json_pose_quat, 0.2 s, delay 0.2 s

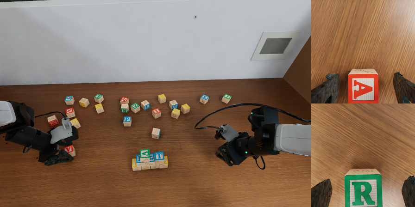R 290 -267 32, 42 24 -88, 51 -86 1, 65. L 320 295 22, 15 -45 -88, -94 -35 2, 66. Camera -6 4 569, 71 -5 -70, -6 -100 1
{"right": {"position": [0.290, -0.267, 0.032], "rotation": [0.059, -0.933, -0.258, -0.243], "gripper": 0.065}, "left": {"position": [0.320, 0.295, 0.022], "rotation": [0.149, 0.799, -0.549, 0.196], "gripper": 0.066}}

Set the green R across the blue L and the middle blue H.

{"right": {"position": [0.287, -0.263, 0.026], "rotation": [0.069, -0.931, -0.269, -0.236], "gripper": 0.066}}
